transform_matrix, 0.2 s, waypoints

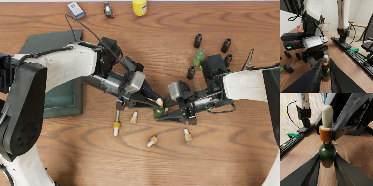R 248 -13 95, -22 94 -25, 97 23 -1, 31. L 250 -6 160, -32 -93 -18, -94 33 1, 18. Camera 6 -4 711, 44 7 -90, 5 -100 -5
right matrix: -0.049 0.974 -0.220 0.248 0.246 0.225 0.943 -0.013 0.968 -0.008 -0.251 0.095; gripper: 0.031
left matrix: -0.051 -0.945 -0.324 0.250 -0.168 0.327 -0.930 -0.006 0.984 0.007 -0.176 0.160; gripper: 0.018

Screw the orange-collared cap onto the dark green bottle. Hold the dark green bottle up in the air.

right gripper: 0.018
left matrix: -0.046 -0.945 -0.323 0.251 -0.170 0.326 -0.930 -0.006 0.984 0.012 -0.176 0.153; gripper: 0.004
